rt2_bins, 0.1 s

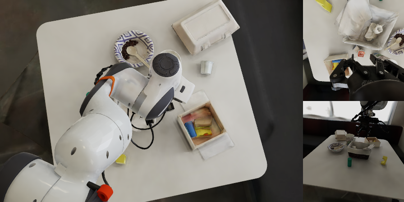R 562 -175 124, 3 -1 -100, 85 52 2, 66. Camera 249 -211 1311, 23 6 -97, 25 -97 0

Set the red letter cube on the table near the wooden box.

0 130 127 126 128 128 126 66
